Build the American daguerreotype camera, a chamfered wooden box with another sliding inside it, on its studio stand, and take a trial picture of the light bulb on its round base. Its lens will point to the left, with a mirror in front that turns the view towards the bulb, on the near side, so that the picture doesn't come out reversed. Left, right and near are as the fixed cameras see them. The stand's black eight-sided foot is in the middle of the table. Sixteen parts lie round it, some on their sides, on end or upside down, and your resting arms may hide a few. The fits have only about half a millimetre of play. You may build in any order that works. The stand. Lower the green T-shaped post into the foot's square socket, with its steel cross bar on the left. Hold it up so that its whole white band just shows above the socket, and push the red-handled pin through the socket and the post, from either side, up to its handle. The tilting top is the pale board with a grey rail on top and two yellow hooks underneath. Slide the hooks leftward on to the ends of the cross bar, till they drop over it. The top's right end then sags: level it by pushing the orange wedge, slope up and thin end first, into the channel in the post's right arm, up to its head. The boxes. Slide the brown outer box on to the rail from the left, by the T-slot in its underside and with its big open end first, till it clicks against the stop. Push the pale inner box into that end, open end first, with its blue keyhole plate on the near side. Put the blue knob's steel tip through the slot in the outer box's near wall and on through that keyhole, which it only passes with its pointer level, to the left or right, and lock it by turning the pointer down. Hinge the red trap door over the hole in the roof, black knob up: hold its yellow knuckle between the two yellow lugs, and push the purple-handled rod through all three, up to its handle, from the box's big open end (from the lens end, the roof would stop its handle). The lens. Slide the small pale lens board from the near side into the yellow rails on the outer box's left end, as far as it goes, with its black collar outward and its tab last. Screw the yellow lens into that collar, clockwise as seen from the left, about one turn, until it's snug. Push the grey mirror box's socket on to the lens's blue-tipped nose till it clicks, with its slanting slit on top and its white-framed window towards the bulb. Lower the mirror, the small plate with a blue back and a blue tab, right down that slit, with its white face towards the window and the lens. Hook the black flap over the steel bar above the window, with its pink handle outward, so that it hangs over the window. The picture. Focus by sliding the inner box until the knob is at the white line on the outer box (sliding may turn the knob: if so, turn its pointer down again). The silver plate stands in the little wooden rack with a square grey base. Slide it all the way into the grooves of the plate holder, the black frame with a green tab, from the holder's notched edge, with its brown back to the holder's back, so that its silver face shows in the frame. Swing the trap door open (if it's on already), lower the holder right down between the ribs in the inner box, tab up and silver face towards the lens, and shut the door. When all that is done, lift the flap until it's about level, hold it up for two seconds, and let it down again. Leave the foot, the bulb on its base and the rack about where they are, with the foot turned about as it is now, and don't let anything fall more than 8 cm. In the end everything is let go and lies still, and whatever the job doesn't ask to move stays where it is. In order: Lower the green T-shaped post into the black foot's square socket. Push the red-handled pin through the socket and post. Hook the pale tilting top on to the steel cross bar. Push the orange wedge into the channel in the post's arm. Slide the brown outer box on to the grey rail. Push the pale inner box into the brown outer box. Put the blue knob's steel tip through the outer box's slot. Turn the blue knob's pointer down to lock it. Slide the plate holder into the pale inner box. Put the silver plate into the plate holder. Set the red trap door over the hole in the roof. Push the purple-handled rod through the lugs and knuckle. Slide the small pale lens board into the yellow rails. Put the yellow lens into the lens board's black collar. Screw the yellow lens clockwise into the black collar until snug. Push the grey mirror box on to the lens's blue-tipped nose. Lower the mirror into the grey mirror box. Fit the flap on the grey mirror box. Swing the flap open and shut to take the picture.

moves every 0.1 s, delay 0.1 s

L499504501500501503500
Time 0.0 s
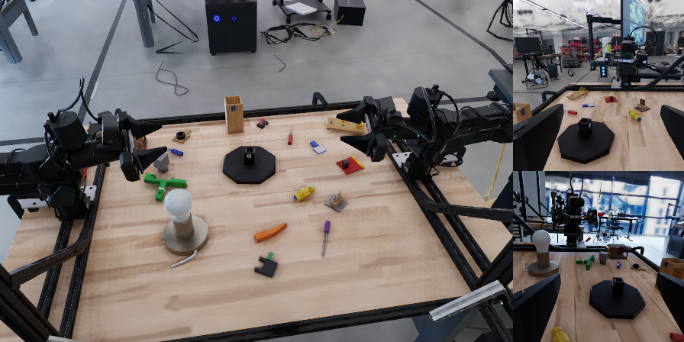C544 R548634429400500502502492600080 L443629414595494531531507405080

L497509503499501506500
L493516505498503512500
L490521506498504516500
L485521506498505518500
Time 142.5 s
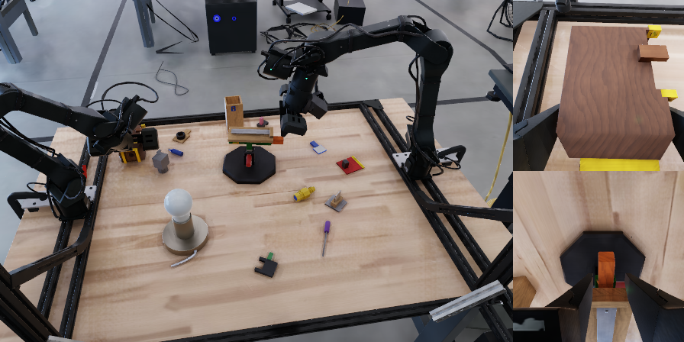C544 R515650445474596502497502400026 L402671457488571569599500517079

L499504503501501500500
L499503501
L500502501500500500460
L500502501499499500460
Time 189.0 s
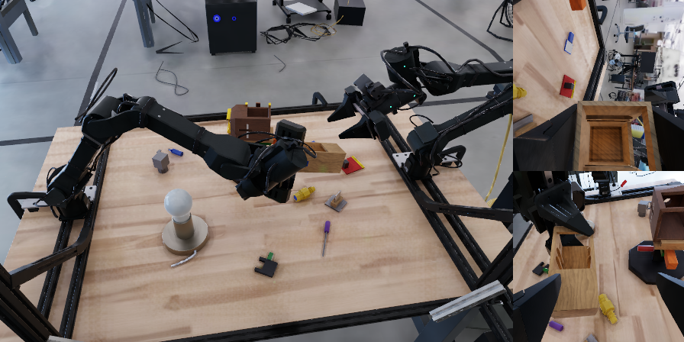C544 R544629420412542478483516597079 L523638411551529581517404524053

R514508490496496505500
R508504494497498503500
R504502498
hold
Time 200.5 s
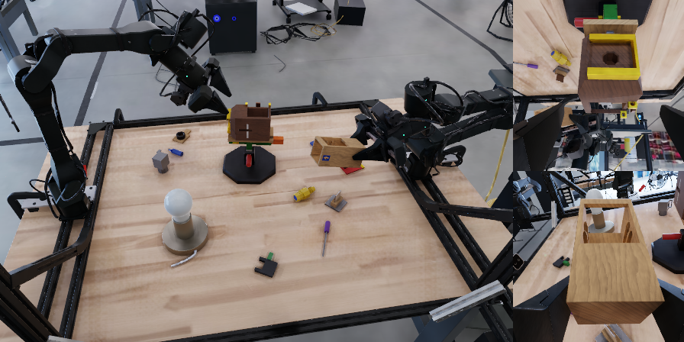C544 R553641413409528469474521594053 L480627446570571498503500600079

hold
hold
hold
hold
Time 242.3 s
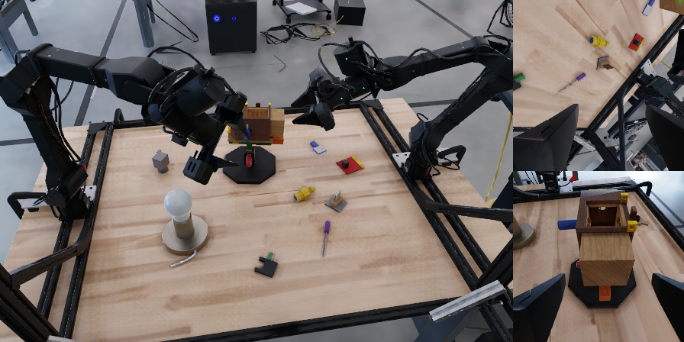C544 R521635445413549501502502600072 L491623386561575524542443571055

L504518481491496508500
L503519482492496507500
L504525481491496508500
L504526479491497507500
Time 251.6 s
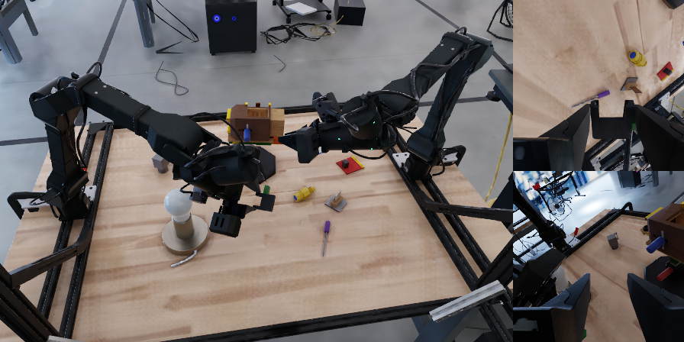C544 R511619398412532536547536581030 L498645379553577534525447581035

R499500494499502501500 L500491506504499496490
R499500496499502501500 L499488508505499495490
R498501494499503501500 L500485510506499494490
R498501493499503501500 L500485509505500495490
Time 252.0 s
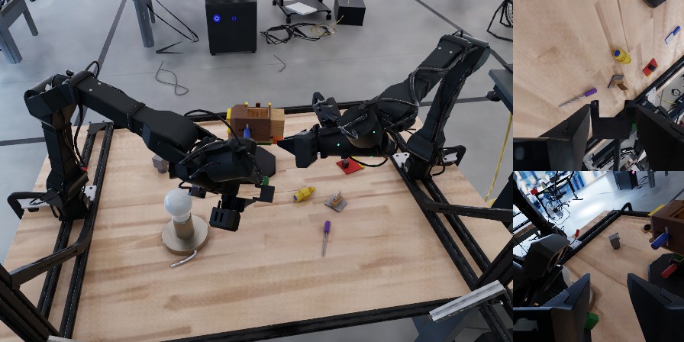C544 R510619395413531539548538579030 L498642382557572540521441578035

R499501493499502501500 L499486510506499495490
R499501496 L500490507504499496490
L500490507504499496490
L500488508504500496490
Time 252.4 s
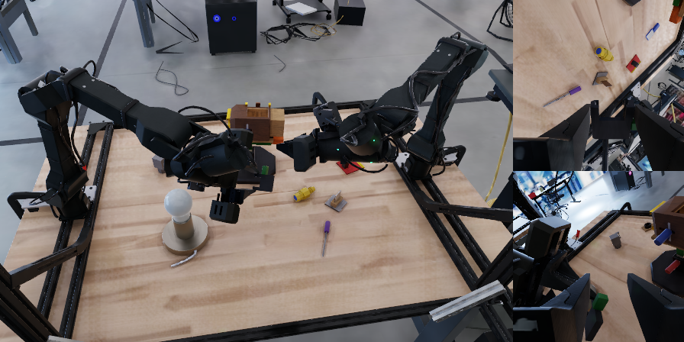C544 R510619393414530540550540577030 L497638385560566545517434573035

L500486510506500494490
L499486510506499494490
L499487509506499495490
L499486509505499495490
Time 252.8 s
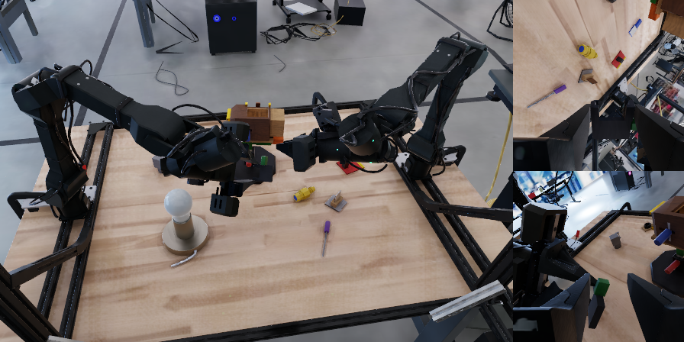C544 R509619393414530540550540577030 L497633390564558550512427568035

L499487510506499495490
L500488510506499495490
L500488509505500495490
L499489507504500495490
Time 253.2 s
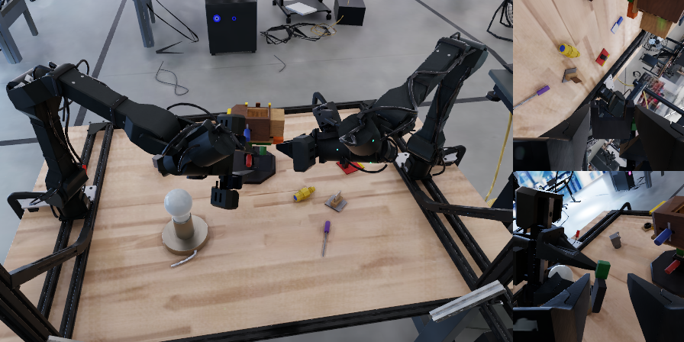C544 R509619393414530540550540577030 L497629393567550555507422562035

L499490506504499496490
L499492506504499496490
L500492506503500496490
L500492506503500497490
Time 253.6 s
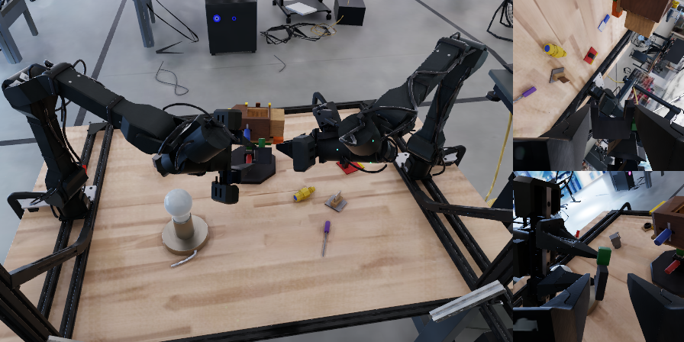C544 R509619393414530540550540577030 L497626396569543558503418557035

L500493505503500497490
L499494504503500497490
L500493503502499497490
L500494503502499498490
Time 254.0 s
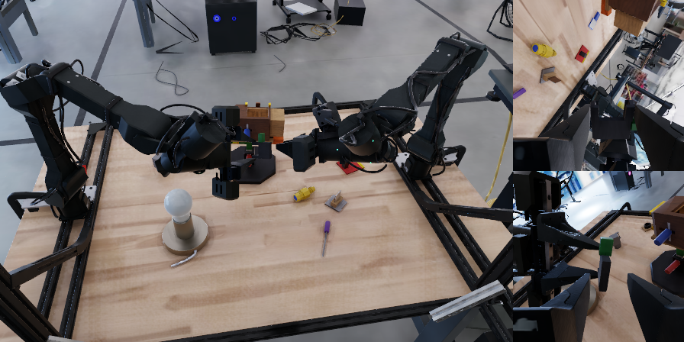C544 R509619393414530540550540577030 L497625397570539559501416554035

L500494504502500497490
L500495504502500497490
L499494504502500497490
L499495502
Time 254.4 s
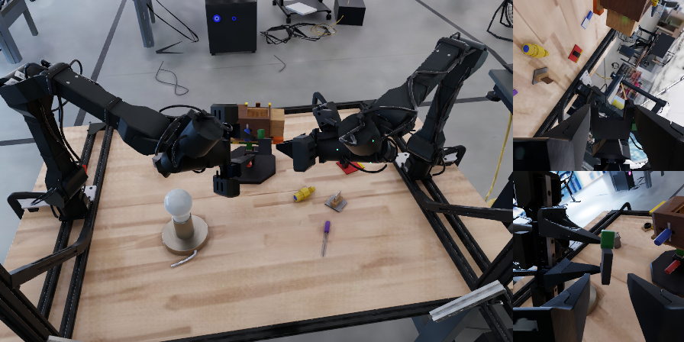C544 R509619393414530540550540577030 L496623399571535561498414552035

L500495503502500498490
L500495503502499498490
L500494504503499497490
L500494504502500497490
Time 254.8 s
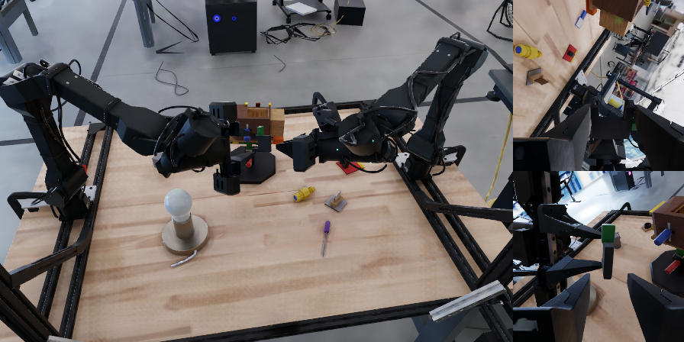C544 R509619393414530540550540577030 L496623401571532562496413549035

L500495504
L500497501
hold
L500497499
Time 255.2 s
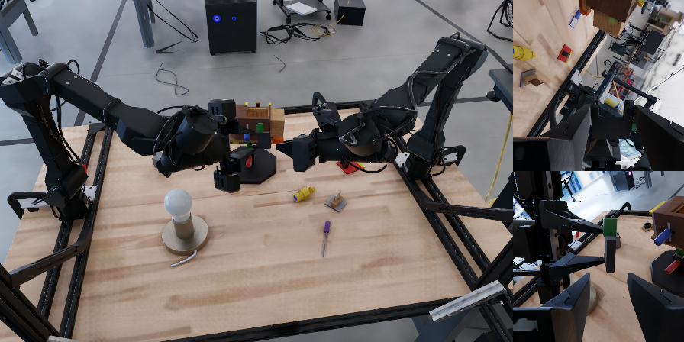C544 R509619393414530540550540577030 L496622402572530563495412548035

L500497499
L500497500
L500497500
L500497500
L500497499
L500497500
L501498500
L500497500
L500496499
L500498499
L500497500
L501498500
L501497500
R498502501 L500497499
R496503503 L500497499
R493504505499500501500 L501498500
R492504504 L500497500
R492504504 L500497500
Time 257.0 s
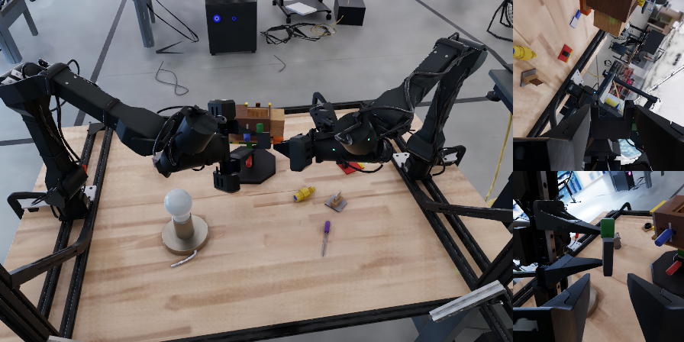C544 R508621395413530540550541577030 L496622401572530563495412548035

R493504503 L500497500
R494503503 L501498500
R495503502 L500498499
R495503502 L500497499
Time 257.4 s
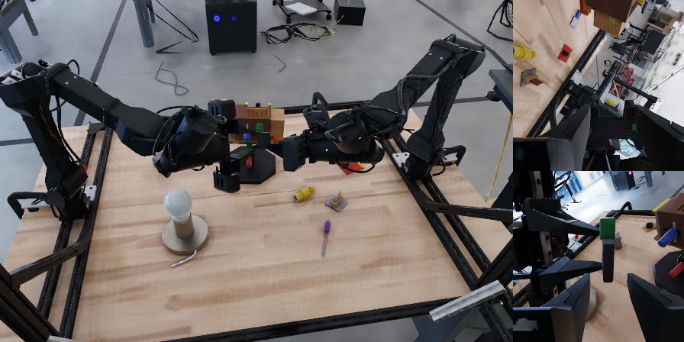C544 R505622396413530540550541577030 L496622401572530563495412548035

R494502503 L500497500
R495501502 L500497500
R495501502 L501498500
R496501501 L500498500
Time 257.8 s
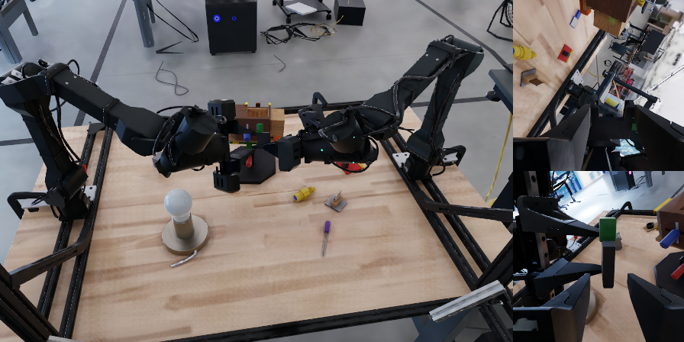C544 R503623397413530540550541577030 L496622401572530563495412548035

R496501502 L500497499
R496501502 L501497499
R496500501 L501498500
R495502502 L501498500
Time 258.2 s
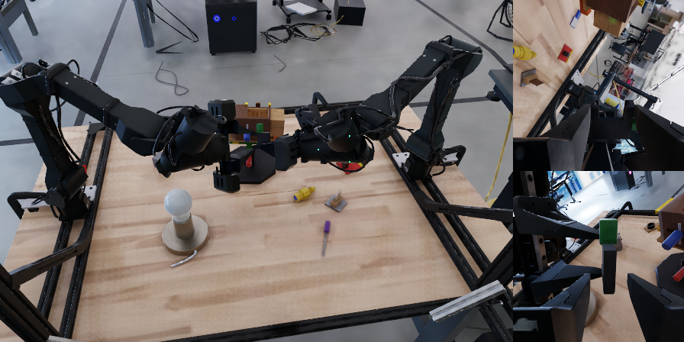C544 R501624398414530540550541577030 L496622401572530563495412548035

R495501502 L500497499
R495501502 L500497499
R496501501 L500497499
R497501501500500501470 L501498500
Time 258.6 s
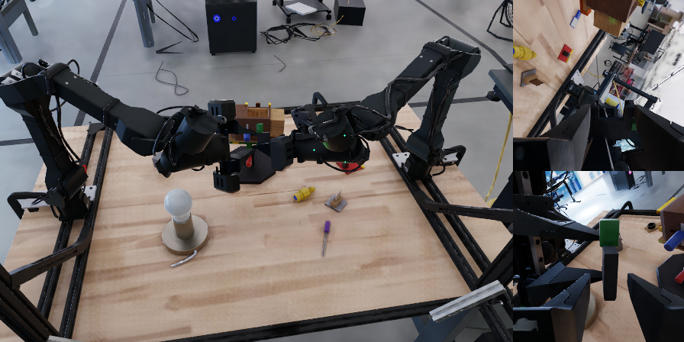C544 R500624399414530540550541577030 L496622401572530563496412548035

R498500501500500501470 L500498500
R499500501500500500482 L500497500
R500500500500500500493 L500497500
R499500500500500500493 L500498500
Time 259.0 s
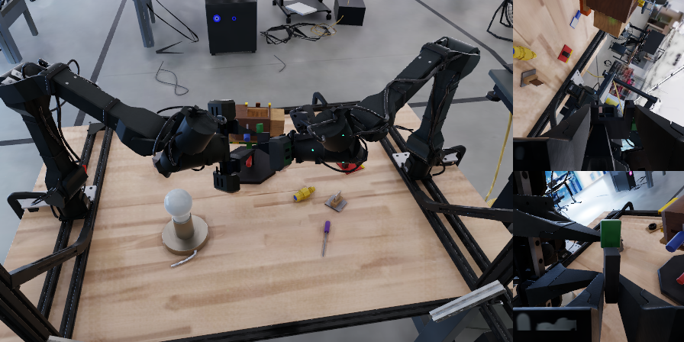C544 R499624399413530540549541577008 L496622402572530563496412548035

R500500500500500500493 L501498500
L500497500
L500497500
L501498499
L501497500
L500497499
L500497499
L501497500
L501496499
L500497500
L501496500
L501498500
L500497499
L500497499
L500497500
L500497500500500499520
L501497499500500499520
L500497500500500499518
L501497499
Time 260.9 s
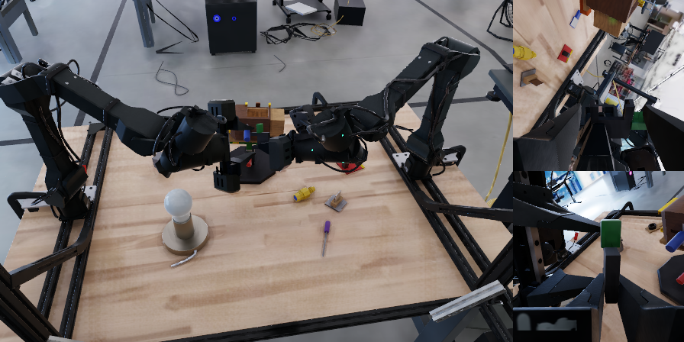C544 R499624399413530540549541577008 L496622402572530563495412548053

L500497499
L500497499
L500498500
L499497500
L498496498
L494494494
L490494492
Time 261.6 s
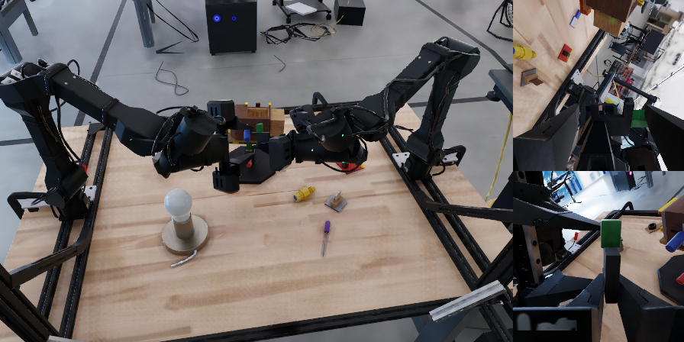C544 R499624399413530540549541577008 L495621400572530562496412547054

L489494491
L493495494
R500500500 L491494496498502499500
R499499501500499500493 L488493498497503499500
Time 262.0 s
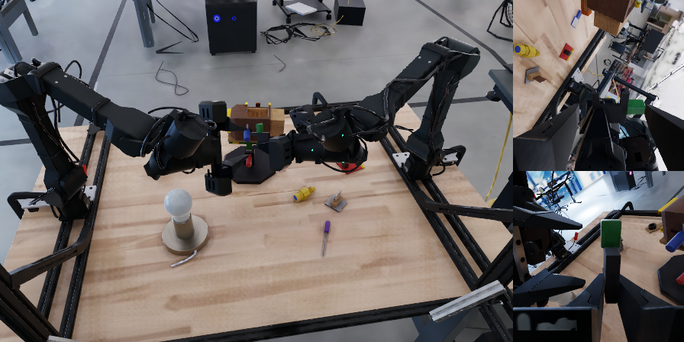C544 R499624399413530540549541577008 L492620398573530562496412548054

R500499501500498500493 L486493498497504500500
R500500501501497499493 L487493498497504499500
L491495498498503499500
R500498501500495500493 L491495501496505499500
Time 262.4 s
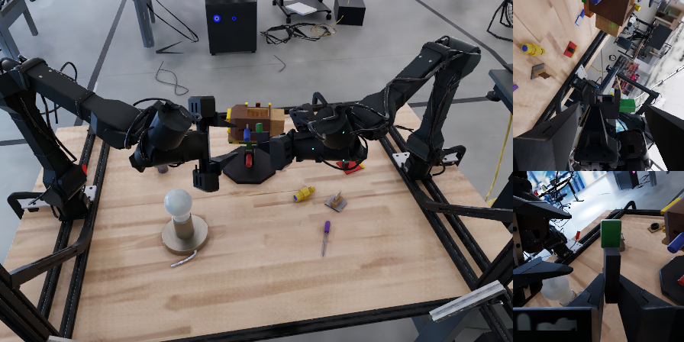C544 R499624399412530538548540578008 L487618397575532558498414551054

R500498503500492500493 L489493503494507499500
R499497504501491500493 L488493504493508499500
R499497503501491500493 L489493504494508499500
R500496503501490500493 L490492505494509499500
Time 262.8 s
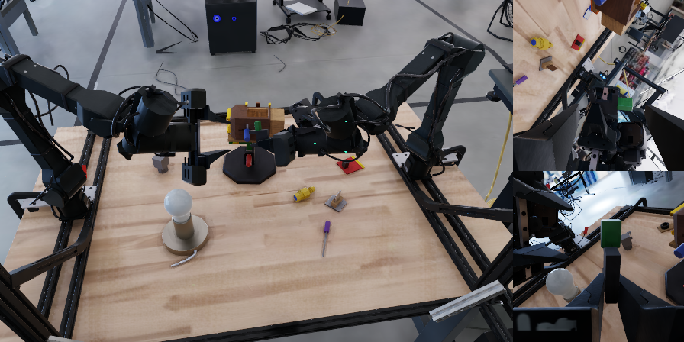C544 R499623400409530528539540583008 L482616399581536546503419559054

R500496504501488500493 L491491506493510500500
R499496504501487500493 L490490506492511499500
R499496505501486499493 L492490506491512499475
R499494505501485500493 L492490507491513499475
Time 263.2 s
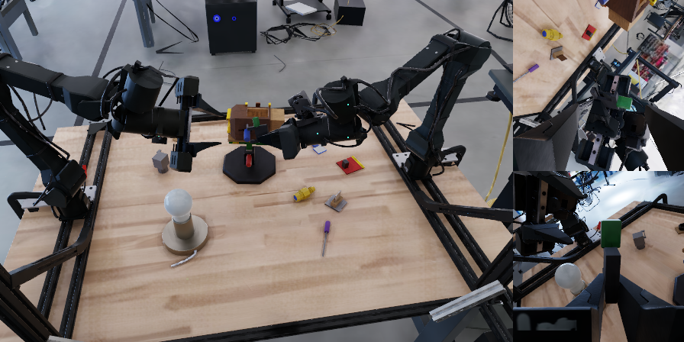C544 R498621402406531512524540589008 L479613402586541531511426566045

R500495504501487500493 L494490506493511499484
R500496504502486500493 L495489506492511499500
R500494505502484500493 L497487507491512499500
R500495504501487500493 L497489507493510499500
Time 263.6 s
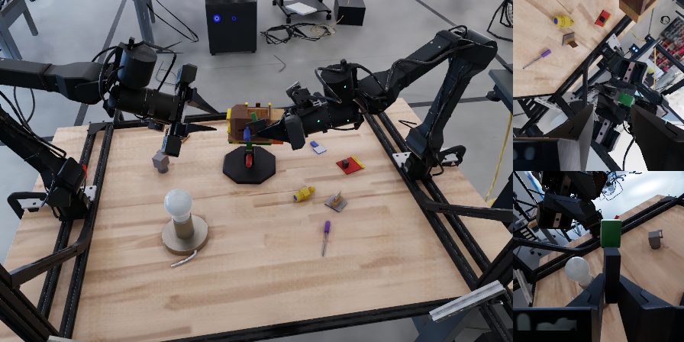C544 R498620404405531493506539592008 L477610405589544512522435573029

R501497503501487499493 L499489506493511499500
R501496505501485499493 L500489507491513499500
R500496504501488499493 L500489505493511498500
R500495502501488500493 L502490505493510499500
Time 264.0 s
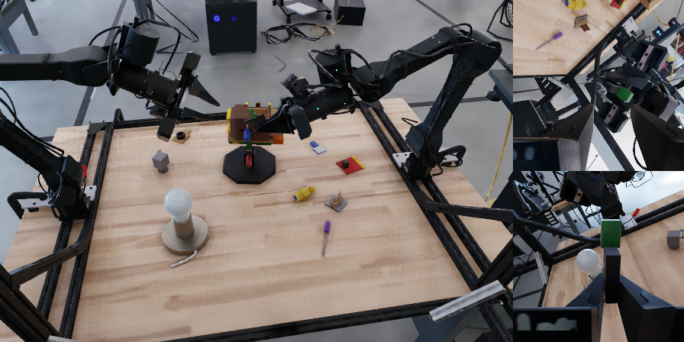C544 R498618405408532477491539592008 L476608407590544495532443576029

R500495504501486500493 L504489508492511499500
R500495504501487500493 L503489508493510499500
R501496502501488500493 L505491505494510499500
R501496503501489500493 L506491506494509499500
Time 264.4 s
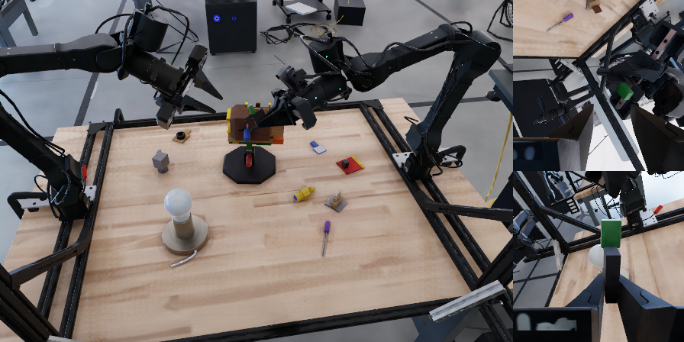C544 R498616407414533461475538589008 L478604411588542478543451576029

R500497505501490500493 L506491506494509499500
R500497503501491500493 L505492505495507499500
R500498503501493500493 L505492504496506499500
R500498501501493500493 L506494504497505499500
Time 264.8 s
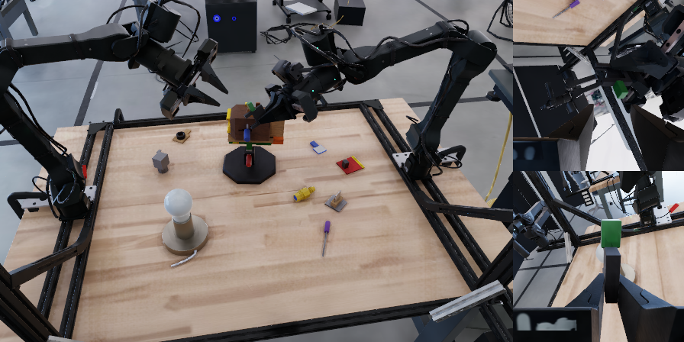C544 R498615408419533451464539585008 L480602413586539466550457576029

R500498501501494500493 L506494504498504499500
R500498502500495500493 L505494503498504499500
R501499502500495500493 L504494503498504500500
R500499501501496500493 L504495502498504500500
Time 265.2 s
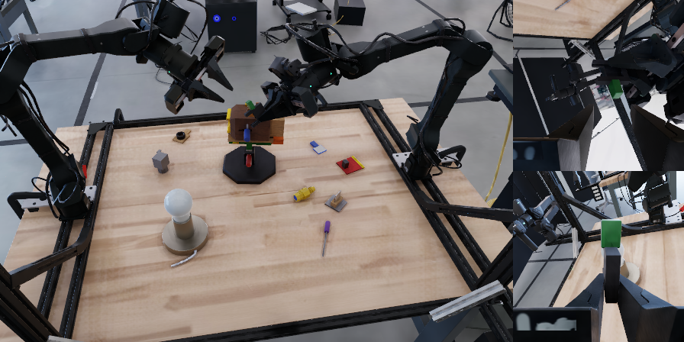C544 R498614409423533445458539582008 L482601414583537459554460574029

R500498501501496500493 L504495502498503499500
R500498501500496500493 L504496502498503499500
R500498502500497500493 L503496502
R500499502500496499493 L503496501499502499500
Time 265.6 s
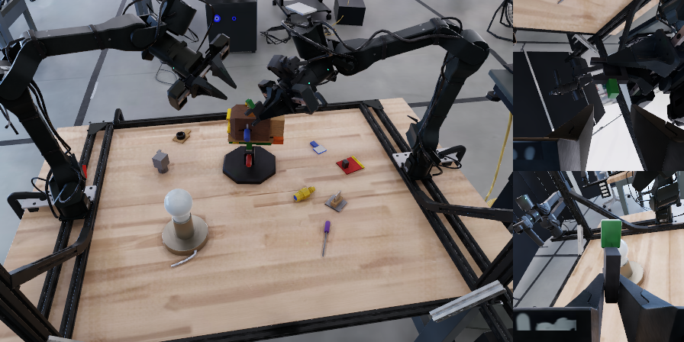C544 R498614409427533441453539579008 L484600415581536455557463573029

R500498502501494500493 L503496501499502499500
R500498502501493500493 L504495501499503499500
R501498502501493500493 L504495501499503499500
R501498503500494499493 L504496502
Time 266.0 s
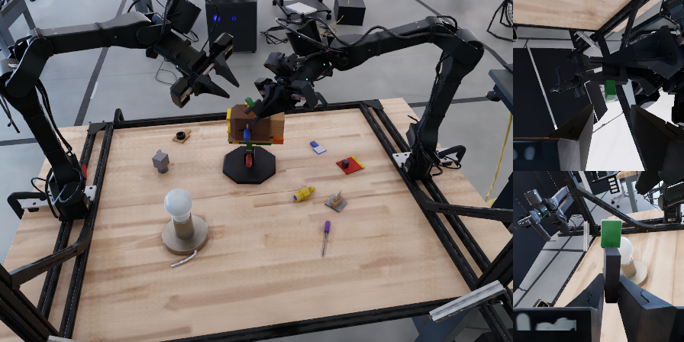C544 R498613410432534435447538576008 L485600416580535452559464572029

R500498502500494500493 L503496501499502499500
R500498502501494500493 L502497501
R500498502501493500493 L500497501
R500498502501495500493 L500497500
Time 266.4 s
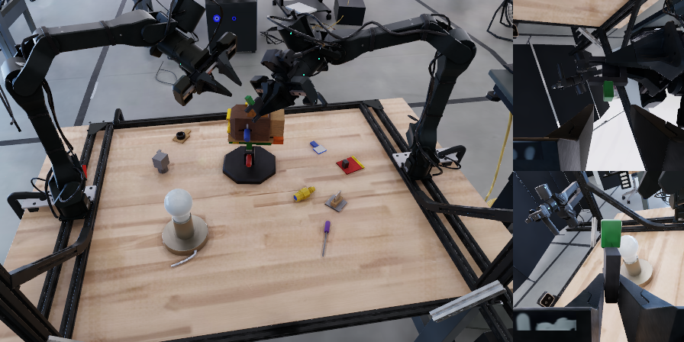C544 R498612411438535429440538571008 L487599416579534449561465572029

L500497500
L500498499
L500498499
L500498500
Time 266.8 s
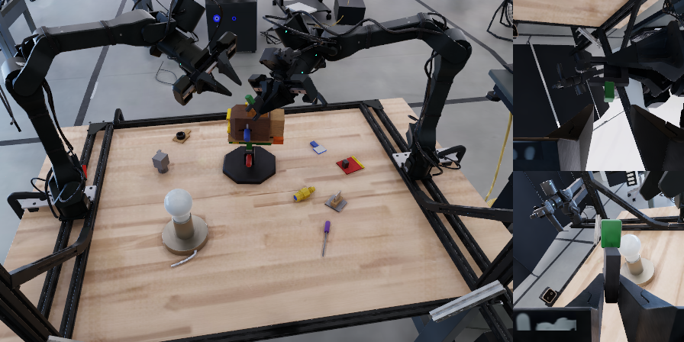C544 R498612411440535428439538569008 L487599417579534450560465572029

L499497499
hold
L500498500
L500498500
L500498500
L500497500
L500498500
L500497499
L500498499
L500497499
L500497500
L502498498
L505499496
L508501494
L509502494
L509502495
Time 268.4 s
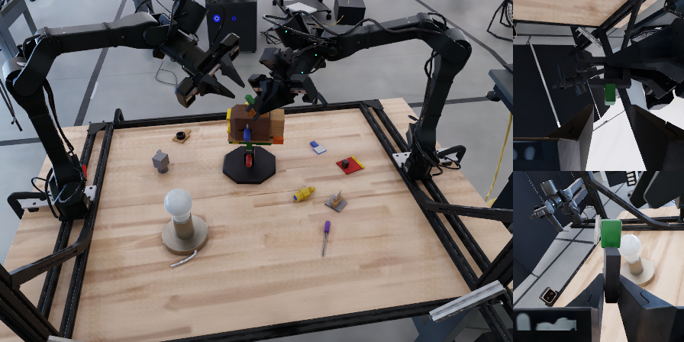C544 R498612411440535428439538569008 L489600414579534449561465571029

L506500496
L504500497
L504500498
L505500497
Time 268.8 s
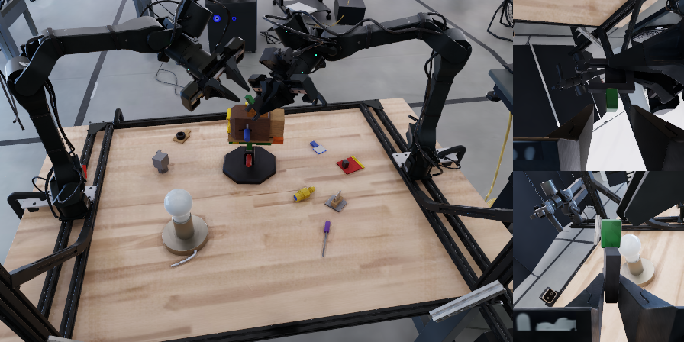C544 R498612411440535428439538569008 L491601413579534449561465571029

L504500497
L504499498
L503499498500499500470
L502499498500499500470
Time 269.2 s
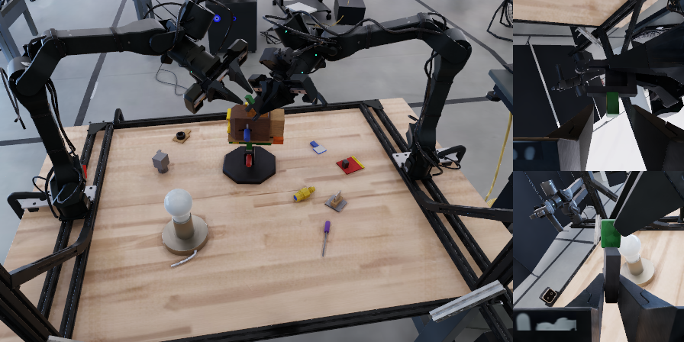C544 R498612411440535428439538569008 L493602412579534450561465571024

L501498499500500499483
L500498500500500499492
L500499500500500499492
L500498499501500499492
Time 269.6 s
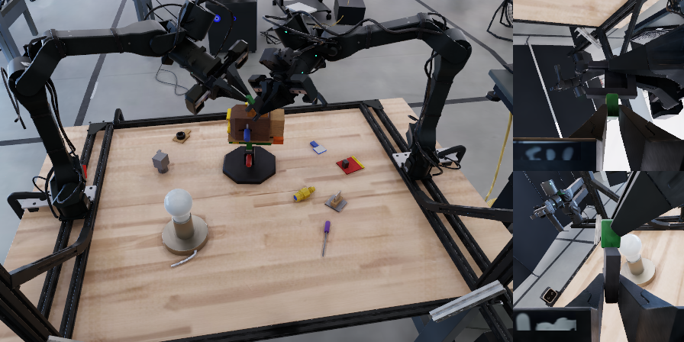C544 R499612411440535428439538569008 L493602412580534450560465572009

L500498500
L500497500
L500497500
L500497500
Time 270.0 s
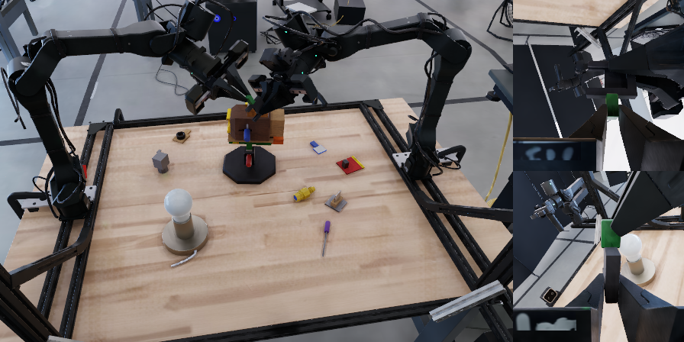C544 R499612411440535428439538569008 L493602412580534450560465572009

L500498500
L500498500
L500498500
L500497499
L500498500
L500498500
L500498500
L500498500
L500498500
L500498500
L500497499
L500498500
L500498500
L500497500
R500500500500501500520 L500497500
R500501500500500500520 L500498500
R501501500500500500516 L500498499
L500498500
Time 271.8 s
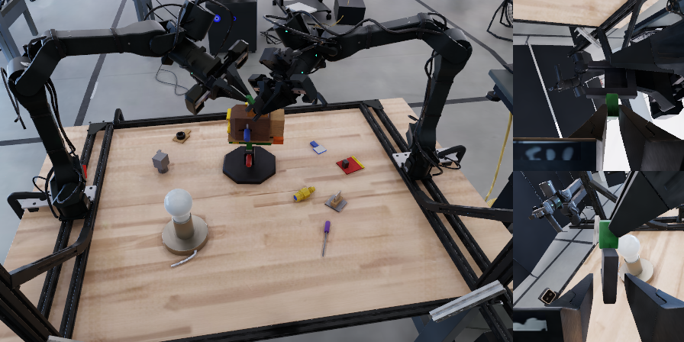C544 R498612411439535428439538570026 L493602412580534450560465572009

L500497500
L500498500
L500498499
R501499501
R503499502
R505497507
R508496509
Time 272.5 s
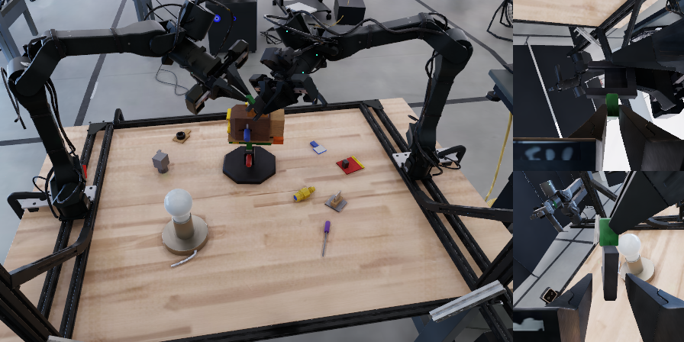C544 R499611412440535428439539570027 L493602412580534450560465572009

R509495510
R507496508
R508497507
R510497508
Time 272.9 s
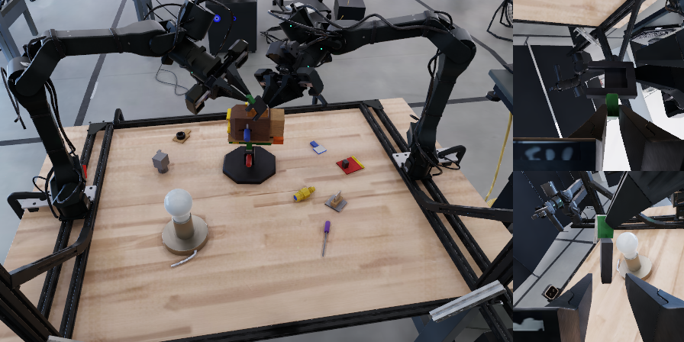C544 R502610416439535428440539570027 L493602412580534450560465572009

R512496509
R512497509
R512497508
R507498505
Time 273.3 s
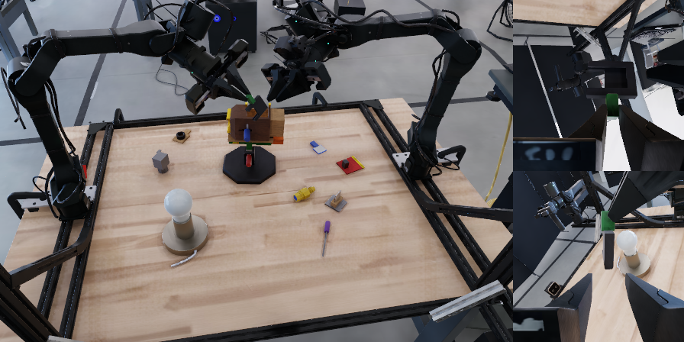C544 R507608419439534428439538570027 L493602412580534450560464572009

R509499502 L499501499502501500492
R512501501 L500502498504501500492
R515502502 L500502498504501500492
R515501503501500499500 L500502499504501500492
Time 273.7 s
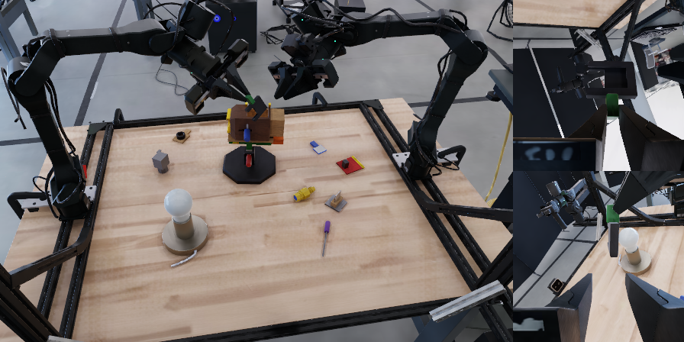C544 R512608420439534428439538570027 L493602411579536451561461570009

R515501502 L499502499504501500492
R515501502 L499502498504501500492
R512501501 L500501498504500500492
R511504500502499499500 L499501498506501499492
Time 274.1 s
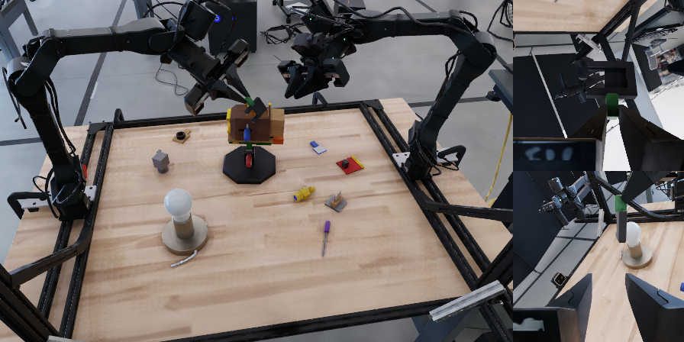C544 R517608421440535428440538570027 L493602411579538451561458567009

R511508499504498498500 L499503498508502499492
R512510498505498497500 L499504497508502499492
R512510498506498497500 L499504496508502500492
R510508499505499498500 L499504497507501500492
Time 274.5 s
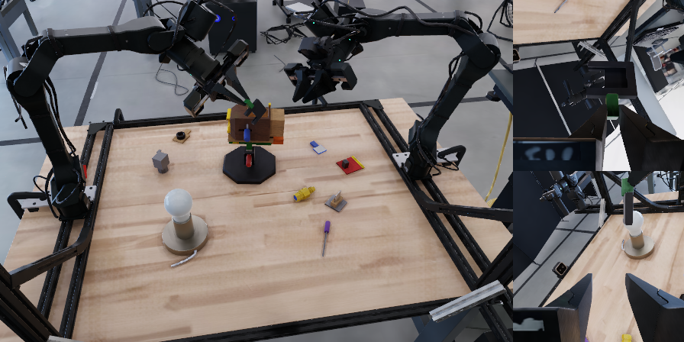C544 R522611421443542429439536571027 L492604410578542454563451560009

R508510498505499497500 L499503497508502500492
R507512497507498497500 L499503496508502500492
R507514496508498496500 L499503496509503500492
R506514496508497496500 L499504497509503500492
